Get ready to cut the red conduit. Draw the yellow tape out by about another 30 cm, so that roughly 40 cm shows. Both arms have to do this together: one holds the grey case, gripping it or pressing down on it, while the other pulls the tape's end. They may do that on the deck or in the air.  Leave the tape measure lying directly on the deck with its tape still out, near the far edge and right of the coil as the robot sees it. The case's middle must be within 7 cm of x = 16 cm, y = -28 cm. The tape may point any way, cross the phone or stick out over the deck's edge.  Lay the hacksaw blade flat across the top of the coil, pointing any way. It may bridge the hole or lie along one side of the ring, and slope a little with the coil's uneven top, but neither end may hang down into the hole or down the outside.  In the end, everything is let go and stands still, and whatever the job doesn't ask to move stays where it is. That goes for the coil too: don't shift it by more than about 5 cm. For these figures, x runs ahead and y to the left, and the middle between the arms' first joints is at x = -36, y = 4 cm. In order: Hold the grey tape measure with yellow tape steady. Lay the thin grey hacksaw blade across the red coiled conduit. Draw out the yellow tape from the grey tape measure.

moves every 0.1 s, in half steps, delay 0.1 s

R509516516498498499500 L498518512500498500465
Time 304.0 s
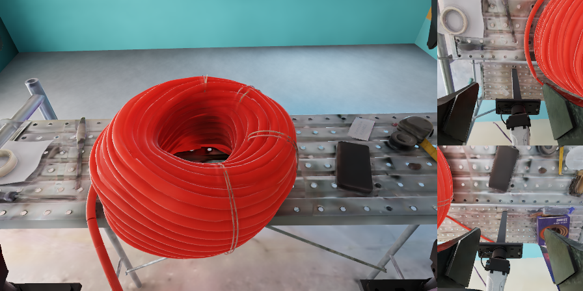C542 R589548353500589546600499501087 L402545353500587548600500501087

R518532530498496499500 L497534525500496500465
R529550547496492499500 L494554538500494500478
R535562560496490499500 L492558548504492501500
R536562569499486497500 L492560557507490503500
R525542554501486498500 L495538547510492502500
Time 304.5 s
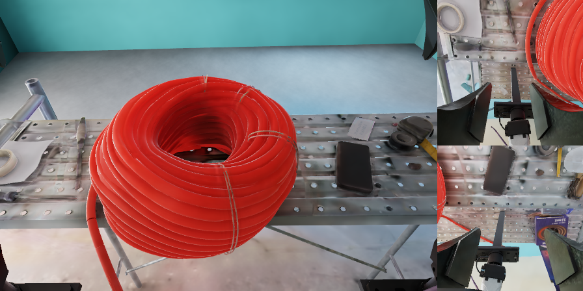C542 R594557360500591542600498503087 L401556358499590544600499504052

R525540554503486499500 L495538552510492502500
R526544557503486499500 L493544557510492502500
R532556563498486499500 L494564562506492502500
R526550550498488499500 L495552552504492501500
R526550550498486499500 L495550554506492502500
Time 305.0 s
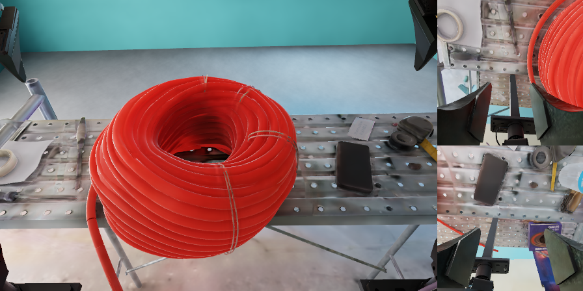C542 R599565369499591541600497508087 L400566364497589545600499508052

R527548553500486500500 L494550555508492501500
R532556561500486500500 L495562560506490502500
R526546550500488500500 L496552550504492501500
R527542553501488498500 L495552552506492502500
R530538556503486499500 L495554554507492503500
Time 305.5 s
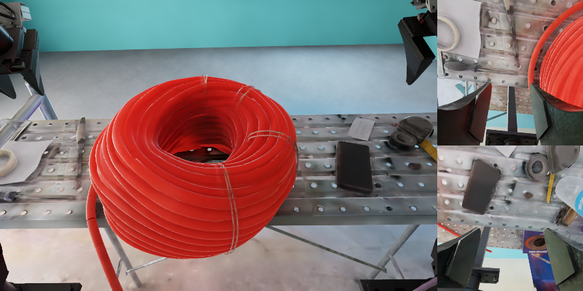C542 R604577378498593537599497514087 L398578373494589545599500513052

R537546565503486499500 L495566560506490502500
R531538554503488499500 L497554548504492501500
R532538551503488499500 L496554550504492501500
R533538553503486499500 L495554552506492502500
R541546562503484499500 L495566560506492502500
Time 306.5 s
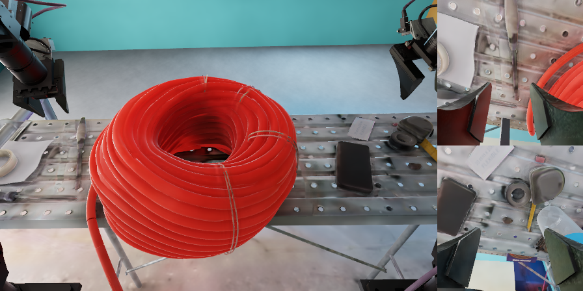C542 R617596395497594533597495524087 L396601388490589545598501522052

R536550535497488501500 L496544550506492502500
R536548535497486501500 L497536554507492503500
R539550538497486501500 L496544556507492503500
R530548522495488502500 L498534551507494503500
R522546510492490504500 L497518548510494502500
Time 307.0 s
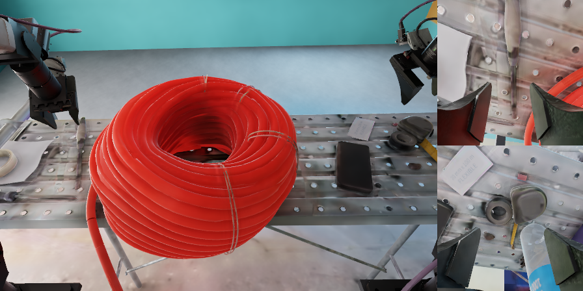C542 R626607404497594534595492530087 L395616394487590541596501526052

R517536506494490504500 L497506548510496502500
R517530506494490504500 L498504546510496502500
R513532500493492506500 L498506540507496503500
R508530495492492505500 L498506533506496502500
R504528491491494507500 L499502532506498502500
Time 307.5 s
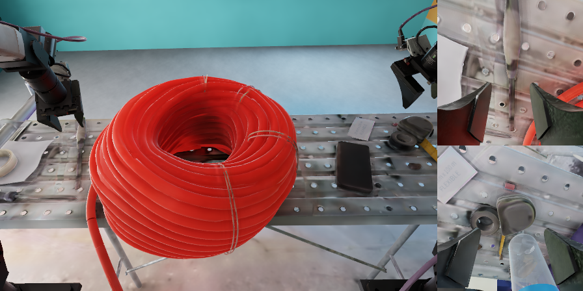C542 R630611408498594535594490532087 L395619398486589543596501528052

R501526492491494507500 L501500530506498502500
R503524493491494507500 L500498528506498502500
R504528491491494507500 L500500528506498502500
R502528488489494507500 L500500528506498502500
R497524484489496507500 L501498526506498502500
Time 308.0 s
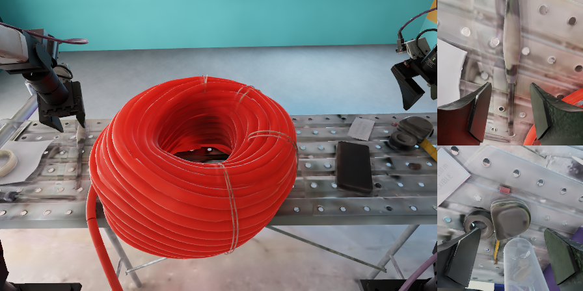C542 R633613410497594534594490534087 L394621399486589543596501529052

R493520485491496507500 L502494524506500502500
R492516482491496507500 L502492524506500502500
R492516482491496507500 L502492522506500502500
R492516482491496507500 L502492522
R492516482491496507500 L502494518
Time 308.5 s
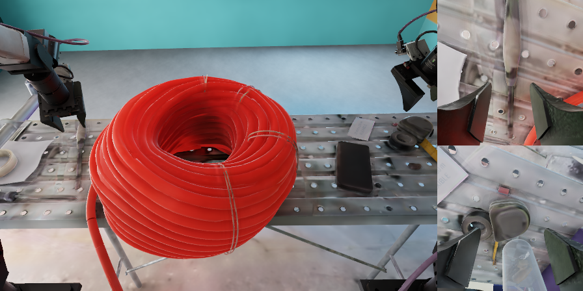C542 R633614409497594533593491535087 L394620401485589544596501529052

R495514485493498508500 L500496511
R495510490494498504500
R498504495
hold
hold
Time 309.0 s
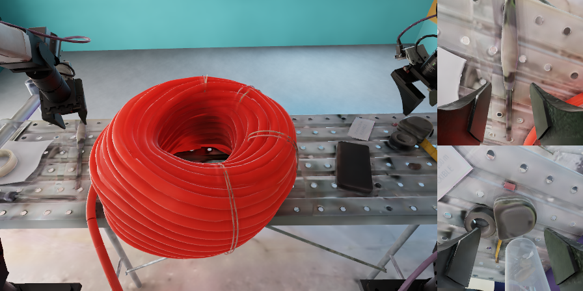C542 R632616407494595530593495536087 L395620402485588545596501529052

hold
hold
hold
R506524502501496503500 L496514505
R514546503503492503500 L492526510
R515562506502492505500 L488542515
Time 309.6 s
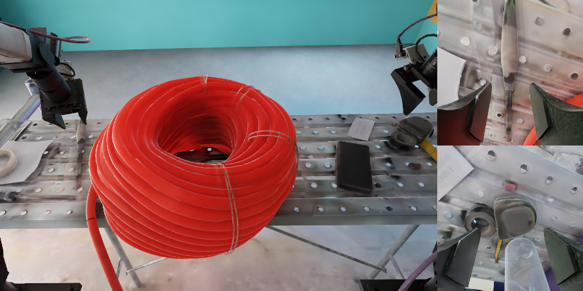C542 R632617407492595530592496538087 L394621403485588545596501529052

R517574506501492503500 L483548517
R511572515504494501500 L483542522
R504560518504496500500 L485532524
R501542520506498500500 L484518520
R501534520505498498500 L487512517
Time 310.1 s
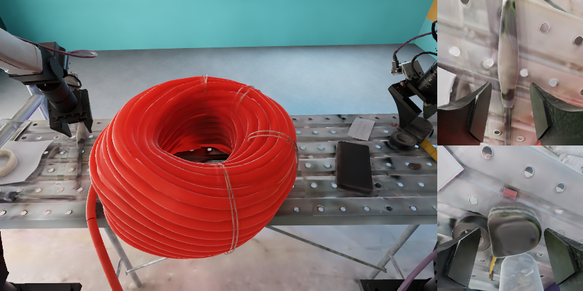C542 R633628407489595528591498540087 L394631406485589544595502530052

R500532517 L489512513
R499532515 L489514513
R499530515 L490516509
R500522513 L490510505
R502518505 L490508505
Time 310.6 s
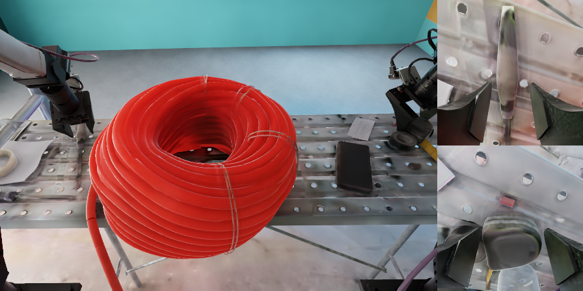C542 R634632409489595528591498541087 L393633408485588545595502530052

R503516497 L491508507
R505514491 L490510509
R504502500 L490510505
R505494504505500498500 L492508499
R505494504 L492504499
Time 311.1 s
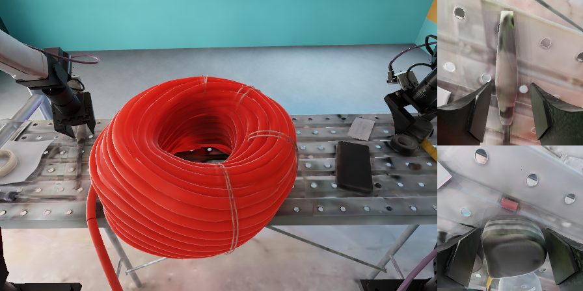C542 R633635408489595528591499541087 L393634409485588545595501530052

R505494504 L492502499
R505494504505500498468 L492502499500504500460
R505494504505500498468 L490502498500504500460
R507494503504500495480 L493502497500504500463
R507494503503500497481 L496502499500502500473
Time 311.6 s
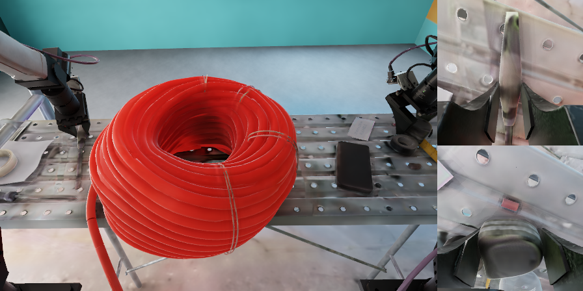C542 R633635408488595528591499541075 L392634409484588545595502530028

R507494503503500497481 L501502498501502498472
R507494503503500497481 L505502498501502498473
R507494505 L503502497
R507496503 L503502497
R506496502 L503504497
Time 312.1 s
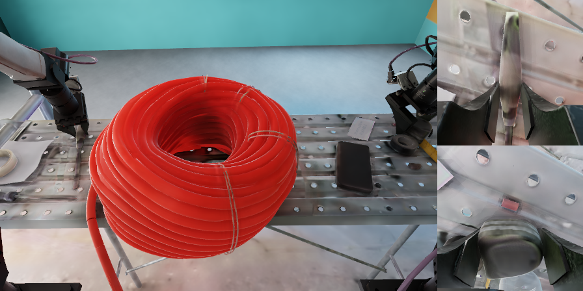C542 R633635408488595528591499541075 L391634410485588546596502529028

R506496502 L501504496
R506496502 L502504494
R506496502 L502504494
R506496502 L500502494
R506496502 L500502494
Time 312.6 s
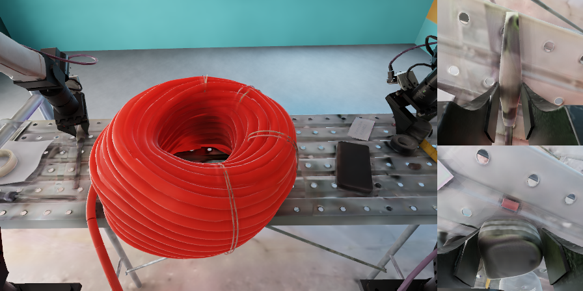C542 R633635408488595529591499541075 L392634410485587546596501529028

R506496502 L500502494
R505496504 L500502494
R505496504 L500502494
R505496504 L500502494
R505496504 L500502494
R505496504 L501502492
R505496504 L501502492
R503496503 L501502492
R499496502 L501502492
R493498502 L501502492
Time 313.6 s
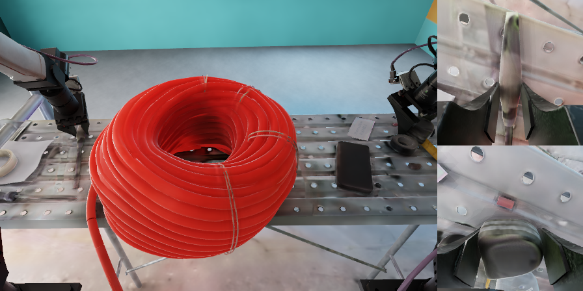C542 R635635408489595530591497541075 L392634410485587547596501529028

R492498504 L501502492
R492498504 L501502492
R493498502 L501502492
R493502497 L501502492
R493504495 L501502492
R494504493 L501502492
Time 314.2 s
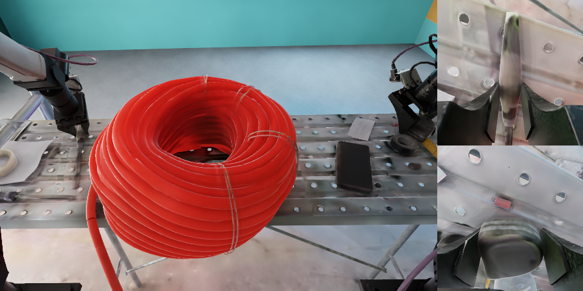C542 R635634408490595531591497541075 L392634410485587547596501529028

R493504495 L501502492
R493478495497504501490 L495478492
R495452496499508504490 L490454492
R484414492500518504490 L489412483
R473382488504526508490 L487368478496502500490
R450370473502536511490 L500332472
R457380477505530508490 L504350491507504503490
R449372477507536509490 L514346486510506502490
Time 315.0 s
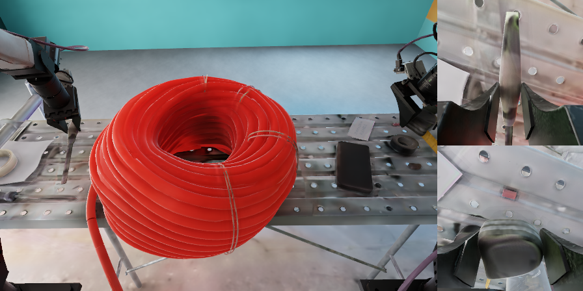C542 R631623406490595531596501528075 L390621404486589543596502529028

R442376474509542510490 L523352474506508502490
R431380463508550514490 L529342462504508501490
R449402477507540509490 L524364475506508502490
R451394484512542509490 L531356475508508501490
R449392481514546509490 L536354467506508500490
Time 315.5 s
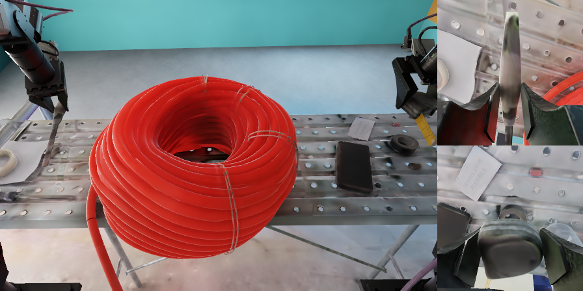C542 R620607401491594534600507506075 L393602399486589544596501527028

R436386465510552512490 L554348452504510501490
R450402479512540509490 L546372464506508502490
R446398480514542509490 L556372459506506500490
R446414473509542510490 L559394456504504501490
R441424465507544511490 L570406451
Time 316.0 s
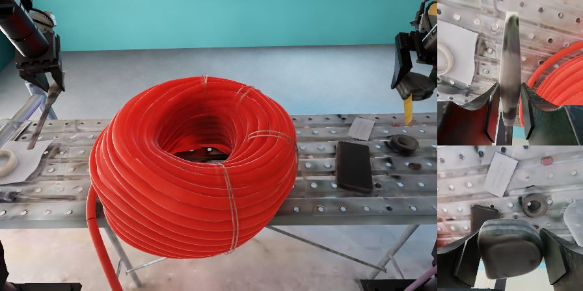C542 R610593397495592538597513482075 L402585392490589544598501521028

R440424467507542511490 L578408452506502500490
R436426465508540512490 L578416457507498503490
R436428465509542510490 L575428460509496504490
R434432465508542512490 L577438461509494504490
R454446474508532507490 L547446471509492504490
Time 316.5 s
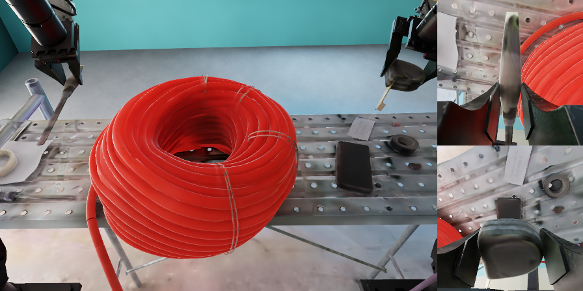C542 R600584393498592540591518463075 L418578385493590544599501516028

R452452473508532507490 L545456470507490503490
R447456470507534509490 L551466468505490504490
R434454465507538509490 L565470463505492504490
R448454474508530507490 L552470468506494502490
R444454473510532508490 L549470467507492503490
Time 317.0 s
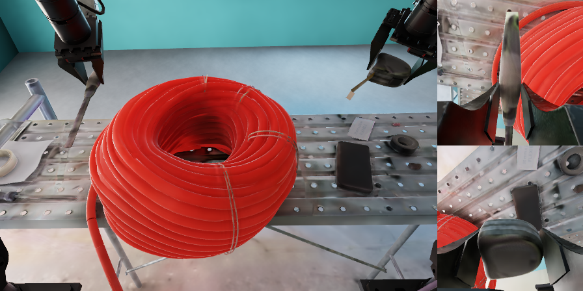C542 R586578388501591541582522447075 L434576381494589544599500513028

R443460470510536508490 L549470465507490503490
R432464464509540510490 L562472461507492505490
R422460464511542511490 L571472460507494505490
R419458465513544511490 L561472463506492502490
R427462466511546511490 L547472471507490503490
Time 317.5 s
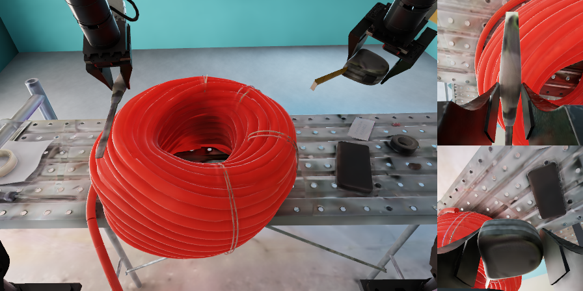C542 R574575384505591541572526435075 L447577376494589545599501512028

R431466468511548511490 L536476479507490503490
R439468469509546510490 L526480486507490505490
R447470470509542510490 L518482492507490505490
R469472475510536508490 L510484497505492504490
R478472479511532506490 L502492501505492504490
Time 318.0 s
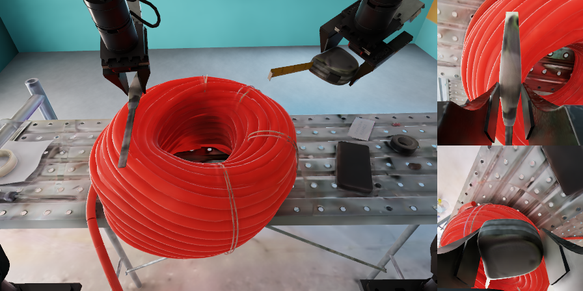C542 R556572379509591541555530422075 L455577371493589546599500514028

R484472481511528504490 L499498502505494504490
R483474483509524504490 L497502501504494506490
R485474484509520504490 L499506502504496506490
R490474486509518504490 L500502504507496505490
R499472491510516502490 L502496507507496503490
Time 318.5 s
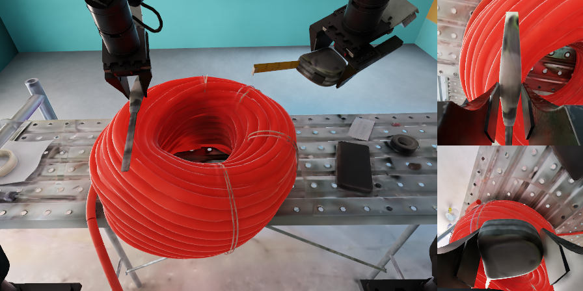C542 R551572376512591540545531416075 L455579371492589544599501515028

R498472493510514502490 L502498507507496503490
R498470493512512502490 L501498509507496503490
R496468494512510502490 L500504506507496503490
R495468496512510502490 L500502506507496503490
R500468496512508502490 L502494507509496504490
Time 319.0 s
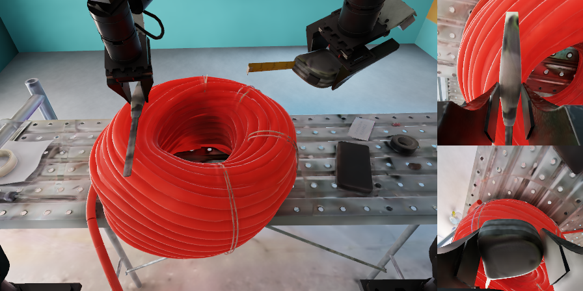C542 R550572375513591539541531414075 L455582371492589544599502515028

R503468497512508502490 L500490506507496503490
R506468500513506500490 L499490504507496503490
R506468500513506500490 L497490503507496503490
R506468500513504500490 L497490503506496502490
R504468500513504500490 L497490501506496502490
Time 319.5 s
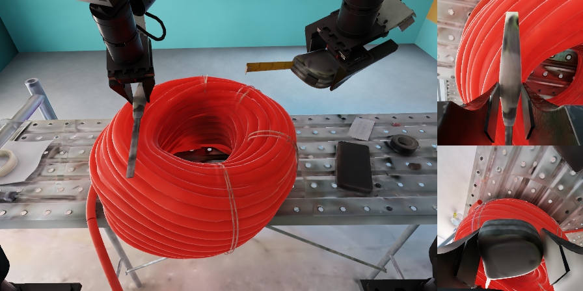C542 R549572375514591539540531414075 L455582371492589546599502515028

R504470500510504502490 L496490500
R502476501508502501490 L497490501
R501488503 L497490501
R501496503 L498490499
L498492499
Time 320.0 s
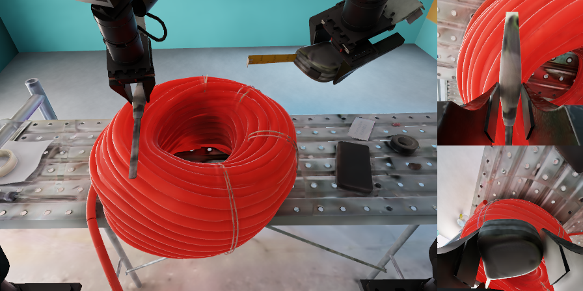C542 R550568375514589543538535415075 L455582372490588547599503517028

L501492498
L501492498
L500496500
hold
hold
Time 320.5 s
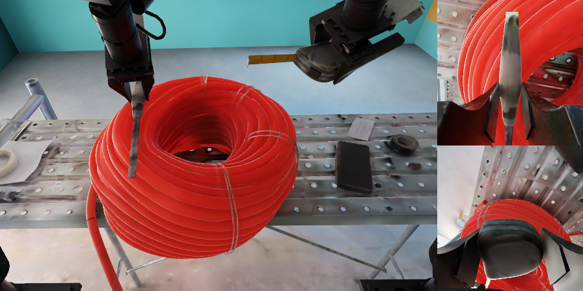C542 R550568375514589543538535415075 L455581372490587548599502517028

hold
L500500500498500499518
L500500500500500500518
L500500500500500500517
hold
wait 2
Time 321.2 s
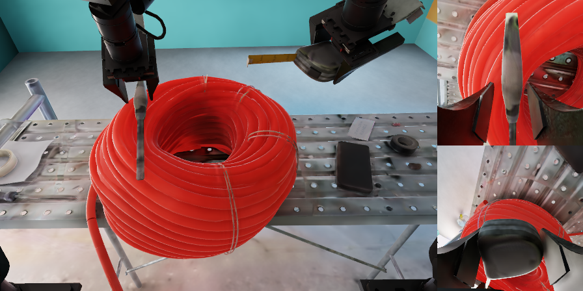C542 R550568375514589543538535415075 L455581372490587548599502517045

hold
L501476498500502500500
L501452498500504500500
L510434497504512501500
L518426498506520502500
L529448492506532507500
L537464488507542509500
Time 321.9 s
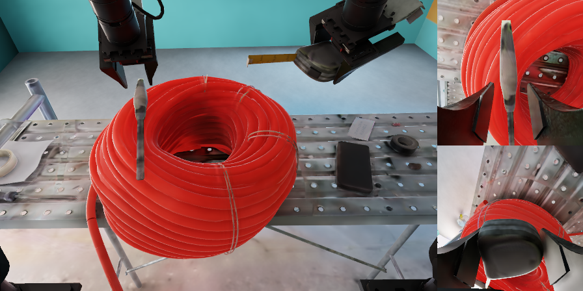C542 R550568375514589543538535415075 L457571372494585552599500511045

L545472489511550511500
L552468494514554508500
L558466500518554503500
L561468502518556503500
L562472504518556503500
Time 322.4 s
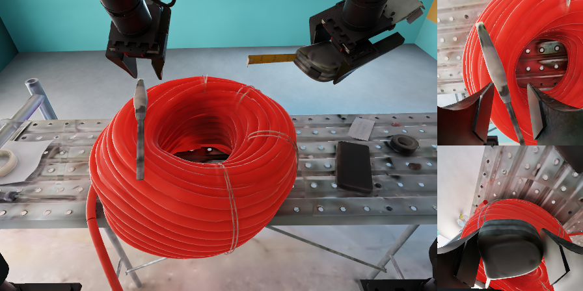C542 R550568375514589543538535415075 L464566370505581558598506483045

L565476503518556503500
L565478503518558503500
L566476501520558503500
L568474502520558503500
L570474501521558501500
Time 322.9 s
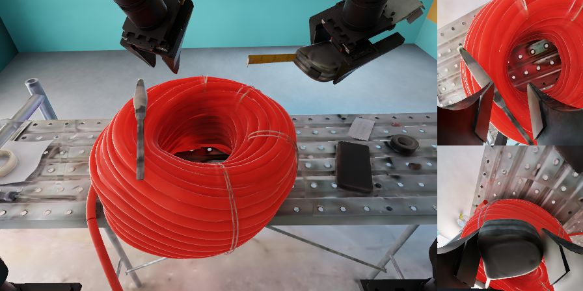C542 R550568375514589543538535415075 L473562369520576561588513454045

L570474501521558501500
L573474500522558500500
L575474498522558500500
L578474497522560500500
L582476497522560500500
